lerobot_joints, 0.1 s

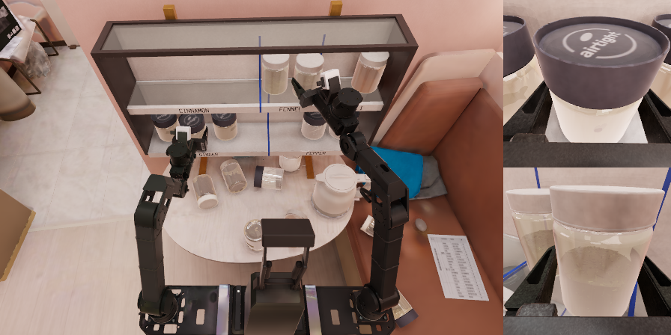R joints 19 111 -105 -18 5 -1, 537 -136 744, 91 40 13, 40 -92 1, 79. L joints -9 116 -56 -62 3 -2, 541 238 530, 99 -11 -3, -11 -99 -1, 85. Camera -173 23 1320, 57 1 -82, -1 -100 -3
{"right_j1.pos": 19.4, "right_j2.pos": 110.9, "right_j3.pos": -105.0, "right_j4.pos": -18.0, "right_j5.pos": 5.3, "right_j6.pos": -0.6, "right_grip.pos": 79, "left_j1.pos": -8.7, "left_j2.pos": 116.3, "left_j3.pos": -55.6, "left_j4.pos": -61.9, "left_j5.pos": 3.0, "left_j6.pos": -2.3, "left_grip.pos": 85}

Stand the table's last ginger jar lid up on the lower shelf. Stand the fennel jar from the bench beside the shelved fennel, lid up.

{"right_j1.pos": 19.2, "right_j2.pos": 114.1, "right_j3.pos": -109.4, "right_j4.pos": -17.3, "right_j5.pos": 5.3, "right_j6.pos": -0.2, "right_grip.pos": 37, "left_j1.pos": -8.5, "left_j2.pos": 118.9, "left_j3.pos": -59.1, "left_j4.pos": -61.6, "left_j5.pos": 2.8, "left_j6.pos": -2.5, "left_grip.pos": 44}
